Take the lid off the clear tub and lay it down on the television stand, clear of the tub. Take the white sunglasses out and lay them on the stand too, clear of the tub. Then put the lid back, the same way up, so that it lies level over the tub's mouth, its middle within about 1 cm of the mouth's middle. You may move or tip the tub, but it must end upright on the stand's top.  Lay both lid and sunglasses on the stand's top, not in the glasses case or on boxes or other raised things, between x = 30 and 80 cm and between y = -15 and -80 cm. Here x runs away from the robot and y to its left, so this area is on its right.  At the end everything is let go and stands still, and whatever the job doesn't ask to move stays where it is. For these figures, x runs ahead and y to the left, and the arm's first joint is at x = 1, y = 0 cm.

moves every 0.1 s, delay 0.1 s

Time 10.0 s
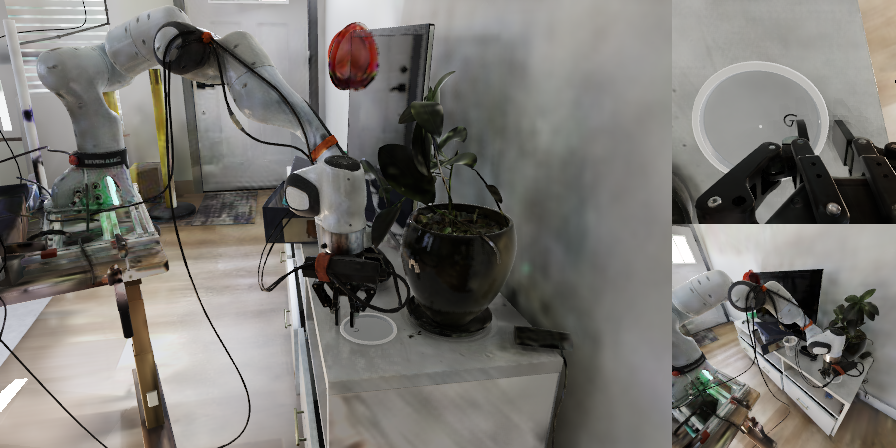C520 R503640472501600501403501523028e424506529

R484413524507502498500
R475407541513504496500
R464417564520506493500
R458429583526507490500
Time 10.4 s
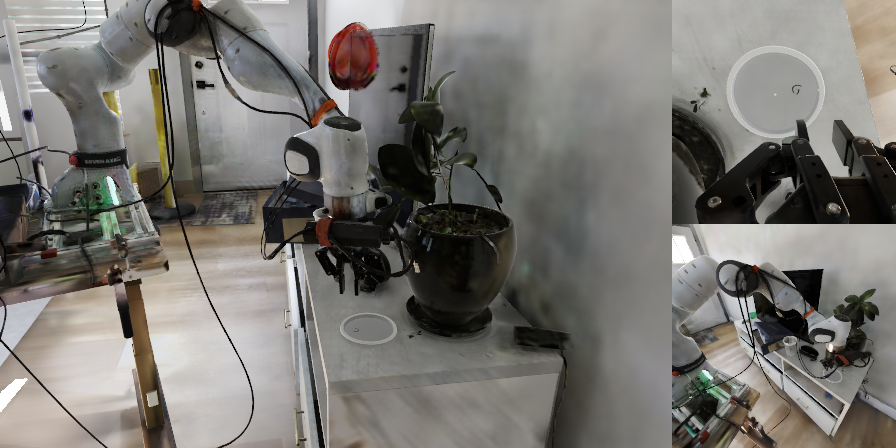C520 R505620475504600506404502526028e421491530

R452443595529507487500
R448453599529507486500
R446463600528507486500
R446469599526507487500
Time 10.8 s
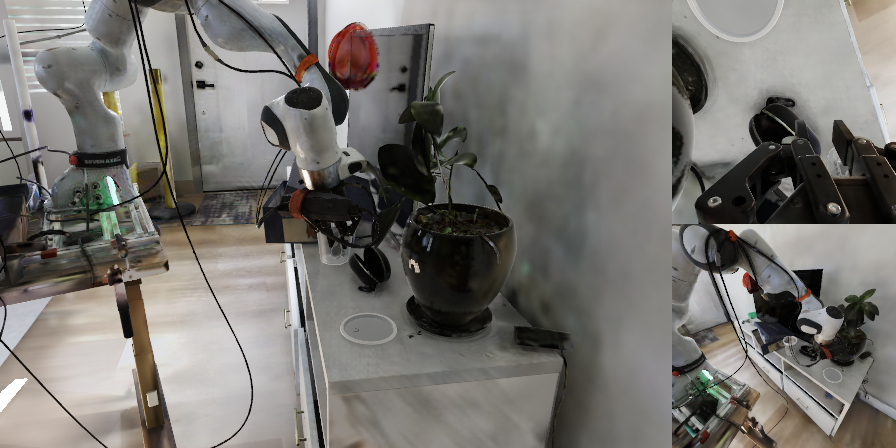C520 R499605500518592534407505537028e410471529

R448477597523506487500
R450483596521506488500
R452490594519506489500
R453494591518506490500
